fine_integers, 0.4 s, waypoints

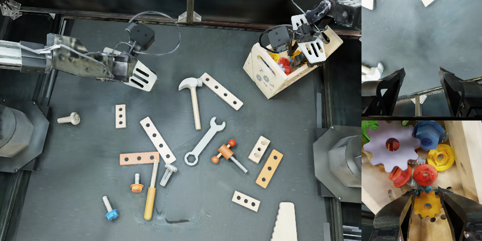R 303 -324 34, -5 3 -100, 96 26 -4, 31. L 197 123 68, 42 -15 -90, 43 90 5, 60. Camera -122 -21 711, 29 3 -96, 9 -100 0
30265,-32434,3419,-18760,-24534,131,3148,19715,12336,6802,6131,26127,-722,6020

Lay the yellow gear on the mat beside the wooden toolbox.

30311,-32620,3324,-18641,-24625,132,1222,19716,12333,6805,6124,26124,-731,6020
